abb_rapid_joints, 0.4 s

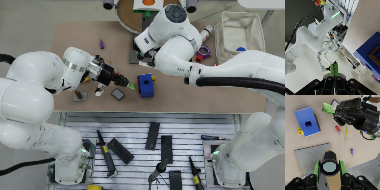R joints 57 -15 -6 -120 0 128 -123, 358 38 290, 19 32 -93, 5 94 33, 38. L joints -11 -10 -3 -153 -75 96 -88, 272 87 138, -38 -89 -26, 65 -5 -76, 0. Camera -245 18 1165, 42 2 -91, 2 -100 -1
T_ROB_R: MoveAbsJ [57.4,-14.7,-5.5,-120.5,0.1,128.4,-122.7], vmax, fine, tool0;
T_ROB_R: g_MoveTo 38.3;
T_ROB_L: MoveAbsJ [-10.8,-10.2,-2.8,-152.8,-74.8,96.5,-88.3], vmax, fine, tool0;
T_ROB_L: g_MoveTo 0.4;

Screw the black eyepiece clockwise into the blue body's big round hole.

T_ROB_R: MoveAbsJ [57.6,-10.9,-4.4,-120.5,-2.8,127.4,-125.7], vmax, fine, tool0;
T_ROB_R: g_MoveTo 0.2;
T_ROB_L: MoveAbsJ [-11.9,-13.0,-5.6,-156.9,-76.6,104.8,-99.7], vmax, fine, tool0;
T_ROB_L: g_MoveTo 0.3;
